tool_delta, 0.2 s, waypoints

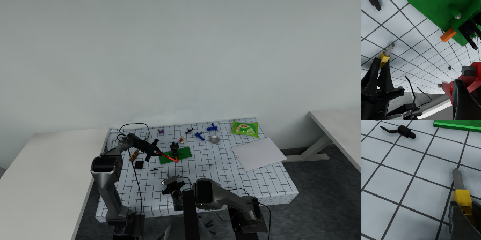R -90 966 318, -30 65 70, 92 0 39, 14. L -151 832 448, 67 74 2, 41 -39 82, 10. Camera 984, -2 75 66, 100 3 0

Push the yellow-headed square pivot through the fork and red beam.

R527518493497502502486 L507492514493489474490
